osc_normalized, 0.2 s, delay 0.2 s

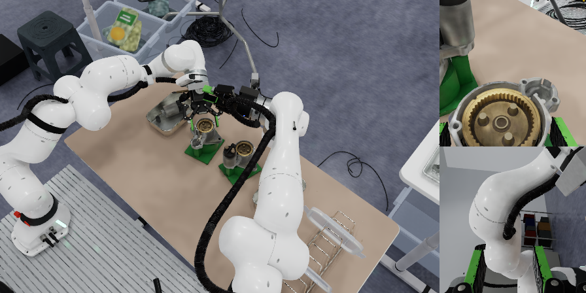R 596 105 325, -33 94 5, 11 9 -99, 47. L 595 118 111, -58 -70 -42, -77 63 1, 90. Camera -37 -475 1303, 42 35 -83, 64 -77 0

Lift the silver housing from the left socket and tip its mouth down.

[0.000, 0.000, 0.000, 0.000, 0.000, 0.000, -0.04, 0.001, 0.002, 0.006, 0.000, 0.000, 0.000, -0.02]
